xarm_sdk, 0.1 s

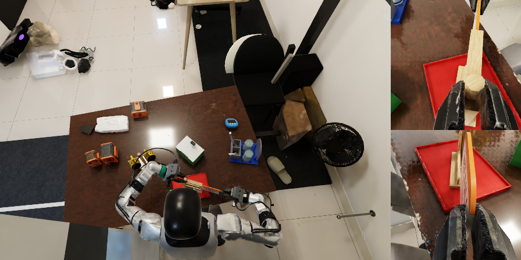R 159 -156 78, 29 91 -28, 95 -31 0, 4. L 218 26 120, -24 -87 -43, -96 27 -1, 16. Camera -32 -31 1135, 46 0 -89, -3 -100 -1
right.set_servo_cartesian([159.0, -155.5, 78.1, -179.4, -73.5, 71.6])
right.set_gripper_position(42)
left.set_servo_cartesian([218.2, 25.9, 120.2, -179.2, -64.3, -106.5])
left.set_gripper_position(172)

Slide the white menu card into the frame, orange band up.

right.set_servo_cartesian([160.9, -148.6, 78.0, -179.6, -73.2, 72.3])
right.set_gripper_position(0)
left.set_servo_cartesian([218.2, 25.9, 120.2, -179.3, -64.2, -106.4])
left.set_gripper_position(10)
